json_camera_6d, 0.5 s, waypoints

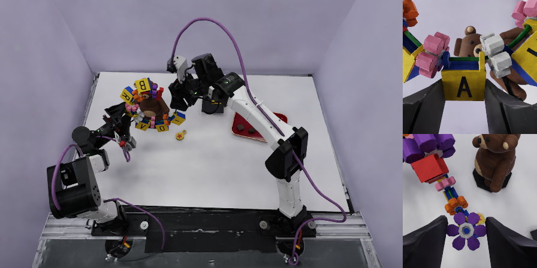R -89 -119 858, -79 2 61, 41 -72 55, 44. L -272 -89 901, 74 -61 29, 19 60 78, 43. Camera 949, 0 -52 -86
{"right": {"position": [-0.089, -0.119, 0.858], "rotation": [-0.449, -0.689, -0.569, 0.410, -0.725, 0.554], "gripper": 0.044}, "left": {"position": [-0.272, -0.089, 0.901], "rotation": [0.648, 0.517, -0.560, 0.194, 0.599, 0.777], "gripper": 0.043}}

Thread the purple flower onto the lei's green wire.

{"right": {"position": [-0.098, -0.121, 0.860], "rotation": [-0.421, -0.695, -0.583, 0.421, -0.719, 0.553], "gripper": 0.033}, "left": {"position": [-0.272, -0.089, 0.901], "rotation": [0.649, 0.516, -0.559, 0.194, 0.598, 0.777], "gripper": 0.000}}
